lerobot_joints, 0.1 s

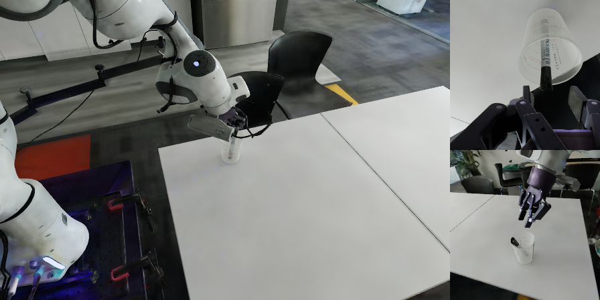R joints 5 18 20 -134 57 177 -79, 559 203 184, 35 30 -89, -67 74 -1, 45. Camera 305 -431 771, 24 65 -72, 94 -34 0
{"j1.pos": 4.8, "j2.pos": 18.0, "j3.pos": 19.6, "j4.pos": -134.2, "j5.pos": 57.4, "j6.pos": 176.8, "j7.pos": -78.7, "grip.pos": 51}

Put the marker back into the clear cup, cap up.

{"j1.pos": 6.8, "j2.pos": 12.8, "j3.pos": 17.4, "j4.pos": -138.4, "j5.pos": 54.8, "j6.pos": 174.7, "j7.pos": -74.2, "grip.pos": 98}
